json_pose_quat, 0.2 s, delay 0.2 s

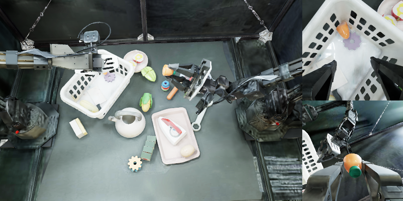R 69 -82 275, 23 94 26, 26 -31 91, 28. L 174 167 147, 51 3 -86, 12 -99 3, 49. Camera -317 -25 862, 44 0 -90, -3 -100 -2
{"right": {"position": [0.069, -0.082, 0.275], "rotation": [0.035, -0.172, -0.585, -0.792], "gripper": 0.028}, "left": {"position": [0.174, 0.167, 0.147], "rotation": [0.001, -0.962, -0.061, -0.265], "gripper": 0.049}}

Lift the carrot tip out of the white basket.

{"right": {"position": [0.055, -0.108, 0.255], "rotation": [0.026, -0.197, -0.616, -0.762], "gripper": 0.007}, "left": {"position": [0.211, 0.178, 0.080], "rotation": [-0.018, -0.929, -0.261, -0.261], "gripper": 0.050}}
